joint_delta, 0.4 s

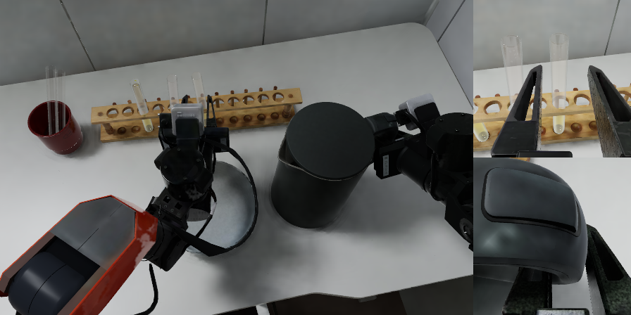R joints 4 99 -28 -43 5 -1, 390 -257 148, 82 18 -55, 21 -98 0, 20. L joints -41 132 -57 -77 31 1, 477 40 182, 99 -15 -4, -15 -99 1, 32. Camera 88 33 756, 43 -7 -90, -15 -99 0

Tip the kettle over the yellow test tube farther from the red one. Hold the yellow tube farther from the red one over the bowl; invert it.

R500500500500500500480 L498515526470498497501
